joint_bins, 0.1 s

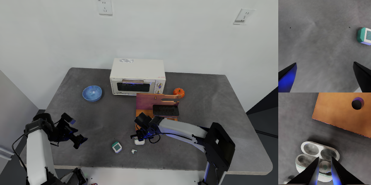R joints 52 107 71 -38 0 36, 238 11 31, 14 21 -97, 31 -94 -16, 15. L joints 34 64 51 -72 33 65, 199 325 136, 36 -40 -84, -57 -81 14, 77. Camera -70 46 812, 64 -1 -77, 2 -100 3

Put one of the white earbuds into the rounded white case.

128 128 128 128 128 128 24 128 128 128 128 128 128 228
